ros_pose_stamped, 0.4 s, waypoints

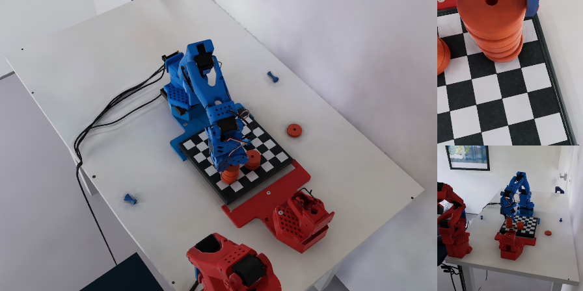R 223 -59 81, 1 1 -100, -29 -96 -1, 43. Camera 630 -405 931, -45 35 -82, 60 80 1
pose: {position: {x: 0.2231, y: -0.0585, z: 0.0811}, orientation: {x: -0.989, y: 0.147, z: -0.002, w: 0.006}}
gripper: {position: 0.0428}

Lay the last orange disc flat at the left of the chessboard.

pose: {position: {x: 0.2313, y: -0.0357, z: 0.1046}, orientation: {x: -0.994, y: 0.105, z: 0.002, w: 0.006}}
gripper: {position: 0.0438}
